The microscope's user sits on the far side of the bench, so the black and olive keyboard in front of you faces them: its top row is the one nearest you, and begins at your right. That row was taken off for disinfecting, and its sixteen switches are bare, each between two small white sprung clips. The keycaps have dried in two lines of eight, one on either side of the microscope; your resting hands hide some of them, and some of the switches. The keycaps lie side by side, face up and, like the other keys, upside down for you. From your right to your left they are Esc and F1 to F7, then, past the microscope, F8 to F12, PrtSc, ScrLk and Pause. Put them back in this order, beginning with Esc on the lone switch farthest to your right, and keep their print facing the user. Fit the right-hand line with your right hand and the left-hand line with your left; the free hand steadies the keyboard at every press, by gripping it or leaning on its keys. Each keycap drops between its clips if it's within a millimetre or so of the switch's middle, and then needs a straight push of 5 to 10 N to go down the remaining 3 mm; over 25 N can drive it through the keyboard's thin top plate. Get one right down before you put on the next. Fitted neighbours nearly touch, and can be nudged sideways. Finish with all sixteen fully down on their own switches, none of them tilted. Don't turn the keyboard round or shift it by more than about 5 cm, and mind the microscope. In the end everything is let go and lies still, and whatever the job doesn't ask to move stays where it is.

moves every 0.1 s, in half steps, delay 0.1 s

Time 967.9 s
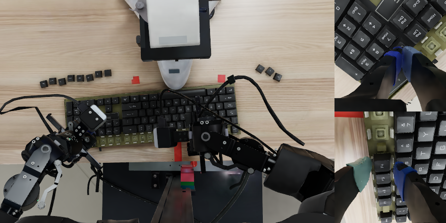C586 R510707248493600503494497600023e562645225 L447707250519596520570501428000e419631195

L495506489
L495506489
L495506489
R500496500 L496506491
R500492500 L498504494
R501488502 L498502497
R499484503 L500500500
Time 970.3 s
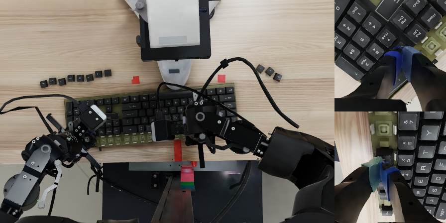C586 R510706248500599488493511599000e559643232 L447707250519596520570501428000e419631195

R503510493 L497506488
R504508492 L495506489
R504510492 L495506489
R506510491 L497506488
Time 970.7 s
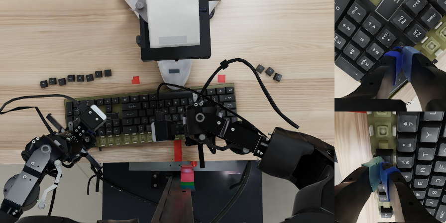C586 R510706248499599489492511599000e559643232 L447707250519596520570501428000e419631195

R507510488 L495506489
R507510488 L495506489
R507510488 L495506489
R504508492 L496506491
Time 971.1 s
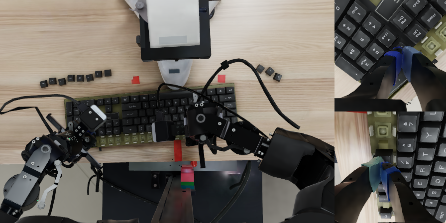C586 R510706248498599490492510599000e559643232 L447707250519596520570501428000e419631195

R499504496 L498504494
R498504497 L499502498
R497502499 L500500500
hold
hold
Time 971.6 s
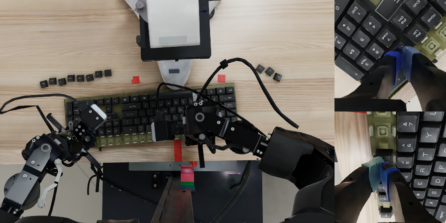C586 R510706248499599489492511599000e559643232 L447707250519596519570501428000e420631195

hold
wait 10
R502488499
R504474499
R528472512503504501526
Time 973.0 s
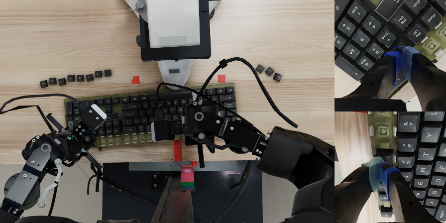C586 R510705247500599488492512599000e559643232 L447707250518596519570501428000e420631195

R552480530506510501526
R570488539512520499519
R569492538516528502500e560466486
R546494525511522502500e542474491
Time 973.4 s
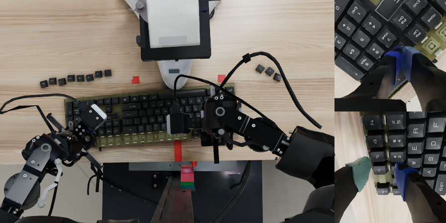C586 R521702253498600493503507600026e568639230 L447707250518596519570501428000e420631195

R550496524510520500500
R552494530515526504500
R552496527512522499500
R550498524510522500500
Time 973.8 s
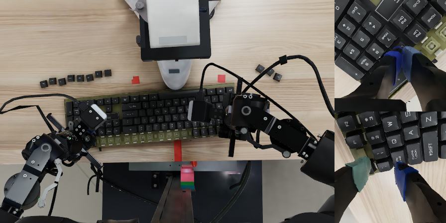C586 R530702257497600500516500599026e574634228 L447707250518596519570501428000e420631195

R550496534515526504500
R552496527512522499500
R547498531510522500500
R550500538514526503500
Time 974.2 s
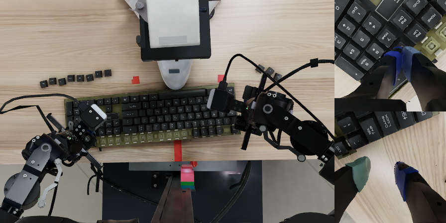C586 R538702262495600508530494595026e579630225 L447707250518596519570501428000e420631195

R551498533511522498500
R548498535509522499500
R546500546514528503500
R543500538512524499500
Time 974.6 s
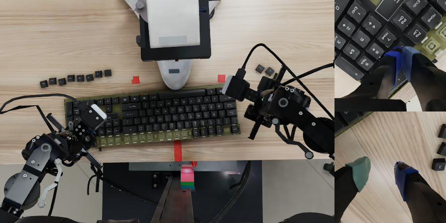C586 R546702269496599516545487589026e581628223 L447707250518596519570501428000e420631195

R544502536510522500500
R538502542511524502500
R541502540510524500500
R531506532506512501500
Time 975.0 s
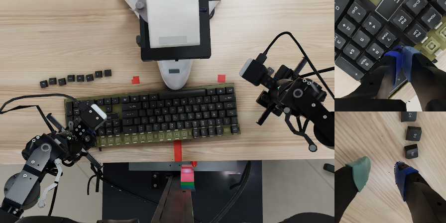C586 R554703276499597524558482579026e581628223 L447707250518596519570501428000e420631195

R523508530503506501500
R519506528
R512504525
R512504521
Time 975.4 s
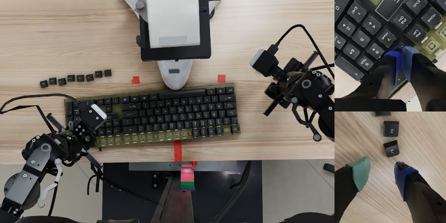C586 R559705280500597525562481576026e581629224 L447707250518596519570501428000e420631195

R508502519503502501500
R503500512
R500504507501494502500
R497510507498488501500
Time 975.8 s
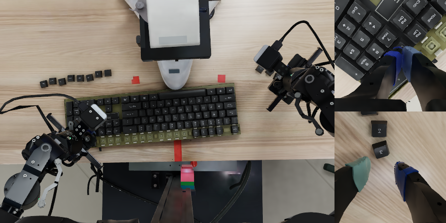C586 R561706283499597526561480576026e580629226 L447707250518596519570501428000e420631195

R499512506496486501500
R497510502496490501500
R498504501
hold
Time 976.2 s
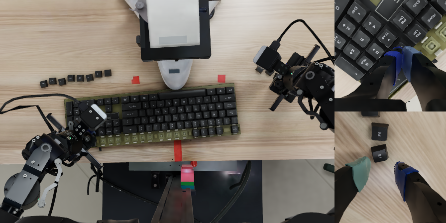C586 R562708283498597523557482580026e579630227 L447707250518596519570501428000e420631195

R495498503
R495498503
R495498503
R497500499
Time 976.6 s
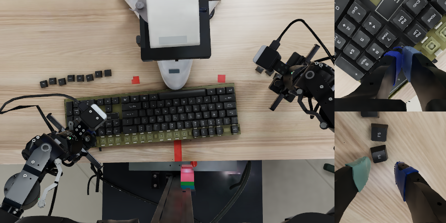C586 R561708283497597523557482580026e579630227 L447707250518596519570501428000e420631195

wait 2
R499510498496490501500
R498520497493482500500
R499522498493482500500
R501518502493484500500
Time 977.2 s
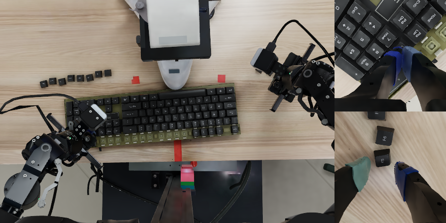C586 R561711283495598520549485586026e577630229 L447707250518596519570501428000e420631195

R502512503496490501500
R502508503497496499500
R503504501
Re503492508
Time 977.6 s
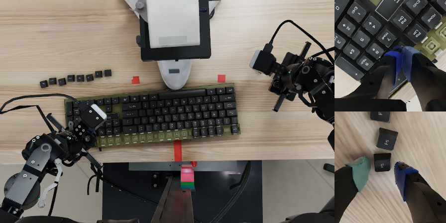C586 R561713283494598516544488589026e576631231 L447707250518596519570501428000e420631195

R500498500500500500485e505492507
R503498501502500499485
R508498502502502499491
R506498501
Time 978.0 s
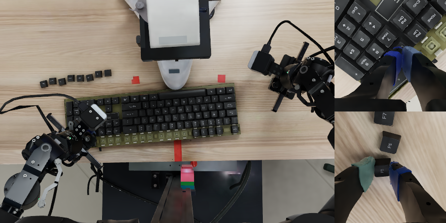C586 R560713283494599516543488589016e576630232 L447707250518596519570501428000e420631195

hold
hold
R498484501500500500506
R497468499
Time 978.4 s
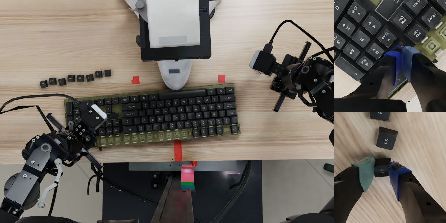C586 R561713283495599516544488589016e577630231 L447707250518596519570501428000e420631195

R487452487501496502500
R475442478504494502500
R456458460502488503500
R445478448503486505500
